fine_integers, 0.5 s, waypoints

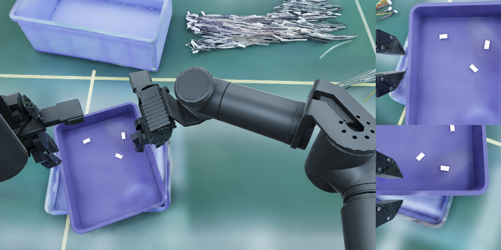R 442 55 131, 6 16 -98, 31 -94 -13, 37. L 399 296 168, 0 -1 -100, -94 -35 0, 29. Camera 160 -8 872, 42 -5 -91, -3 -100 4
44206,5513,13138,-29521,-4683,-1346,3662,39947,29614,16841,25739,-17960,77,2874

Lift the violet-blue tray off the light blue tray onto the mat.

44750,6220,9093,-29565,-4688,-1264,3623,39957,29620,16859,25727,-17964,59,2783
